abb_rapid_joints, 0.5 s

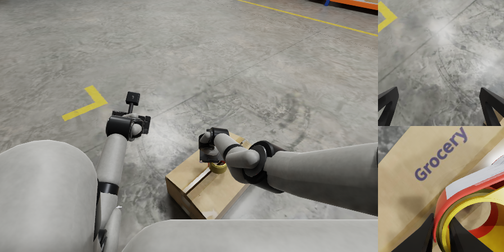R joints -19 -27 20 -36 -16 43 13, 543 -45 276, 25 -3 -97, -3 -100 2, 17. L joints 5 16 2 -115 1 56 -3, 598 274 465, 76 11 -65, -3 -98 -20, 89. Torso joints 261. Base. Camera 66 61 992, 69 -1 -72, 0 -100 1
T_ROB_R: MoveAbsJ [-18.8,-26.7,19.5,-35.9,-16.5,43.5,13.4], vmax, fine, tool0;
T_ROB_R: g_MoveTo 16.7;
T_ROB_L: MoveAbsJ [5.0,16.2,1.7,-114.6,1.2,56.1,-2.6], vmax, fine, tool0;
T_ROB_L: g_MoveTo 89.1;
Set_torso [260.8];
Set_base [0.0,0.0,0.0];

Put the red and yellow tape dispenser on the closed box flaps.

T_ROB_R: MoveAbsJ [-17.7,-27.5,19.8,-37.6,-18.1,44.2,12.6], vmax, fine, tool0;
T_ROB_R: g_MoveTo 0.0;
